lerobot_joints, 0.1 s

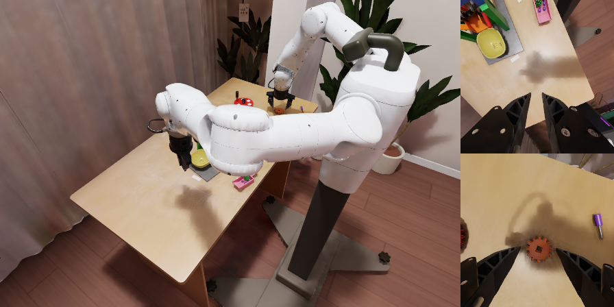R joints 21 -72 -101 -82 -129 6 -19, 423 -418 29, 8 -24 -97, -95 -31 0, 67. L joints -33 -31 45 -95 -12 -2 -70, 435 328 204, 6 3 -100, -87 49 -4, 22. Camera -54 745 856, 41 -59 -69, -82 -57 0
{"right_j1.pos": 20.5, "right_j2.pos": -71.5, "right_j3.pos": -100.9, "right_j4.pos": -81.5, "right_j5.pos": -129.4, "right_j6.pos": 5.5, "right_j7.pos": -19.3, "right_grip.pos": 76, "left_j1.pos": -32.6, "left_j2.pos": -31.5, "left_j3.pos": 45.3, "left_j4.pos": -94.6, "left_j5.pos": -11.6, "left_j6.pos": -2.4, "left_j7.pos": -70.0, "left_grip.pos": 25}

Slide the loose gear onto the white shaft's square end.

{"right_j1.pos": 19.0, "right_j2.pos": -71.1, "right_j3.pos": -100.6, "right_j4.pos": -80.1, "right_j5.pos": -129.4, "right_j6.pos": 5.9, "right_j7.pos": -19.2, "right_grip.pos": 75, "left_j1.pos": -32.6, "left_j2.pos": -31.5, "left_j3.pos": 45.3, "left_j4.pos": -94.6, "left_j5.pos": -11.6, "left_j6.pos": -2.4, "left_j7.pos": -70.0, "left_grip.pos": 24}
